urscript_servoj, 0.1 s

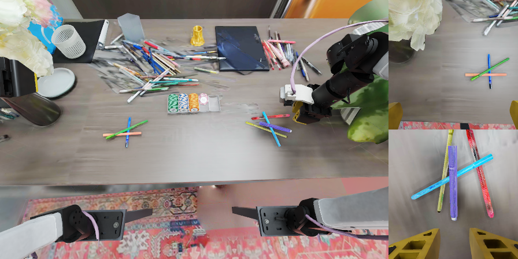R joints -10 97 78 -70 -8 -87, 306 -341 114, 3 14 -99, 97 -22 0, 25. L joints 13 76 98 -84 5 10, 269 359 307, 48 2 -88, 3 -100 -1, 94. Camera 56 -2 553, 42 -2 -91, -2 -100 1
servoj([-0.1758, 1.6987, 1.3655, -1.2285, -0.1417, -1.5204]) # right
rq_move(187) # right
servoj([0.2314, 1.3246, 1.7062, -1.4614, 0.0875, 0.1785]) # left
rq_move(0) # left

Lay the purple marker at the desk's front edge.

servoj([-0.1623, 1.7180, 1.2293, -1.0684, -0.1463, -1.5058]) # right
